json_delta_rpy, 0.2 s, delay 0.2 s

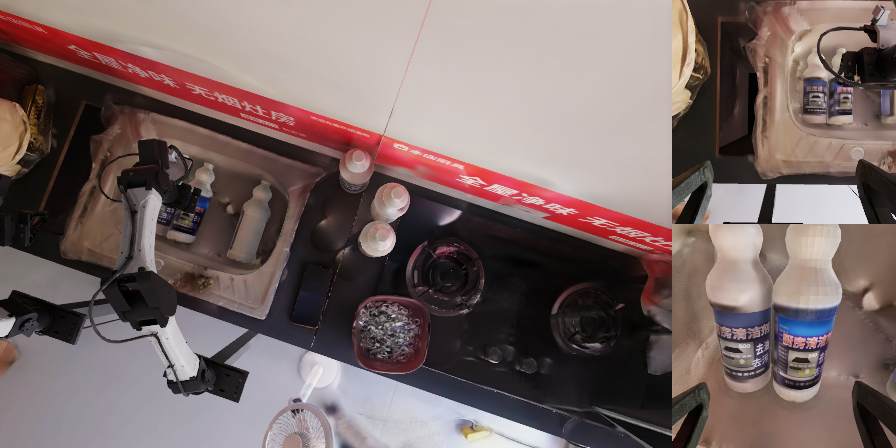R 411 2 34, -4 16 -99, 4 -99 -17, 97. L 280 177 295, 45 2 -89, 2 -100 -1, 98. Camera 375 -464 1123, 10 3 -99, 32 -95 0

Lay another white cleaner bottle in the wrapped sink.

{"right": {"position": {"x": 31.3, "y": -27.4, "z": 21.3}, "rotation": {"roll": 2.5, "pitch": -10.3, "yaw": -1.4}}}
